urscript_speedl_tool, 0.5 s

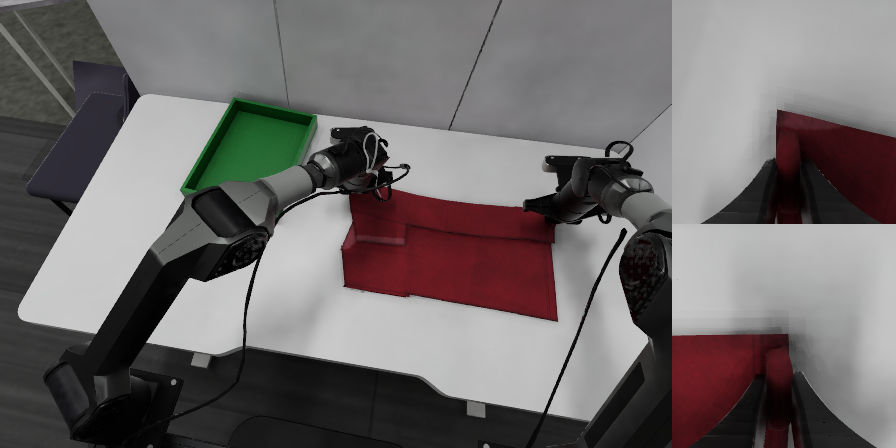R 447 677 384, 21 95 22, 97 -17 -17, 12. L 35 676 459, -4 94 34, 100 2 4, 12. Camera 708, 0 88 48, 100 0 0

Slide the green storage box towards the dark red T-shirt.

speedl(in_tool([0.000, 0.000, 0.000, 0.00, 0.00, 0.00]), a=5) # right
rq_move(187) # right
speedl(in_tool([0.002, 0.000, 0.001, -0.01, 0.00, -0.01]), a=5) # left
rq_move(190) # left
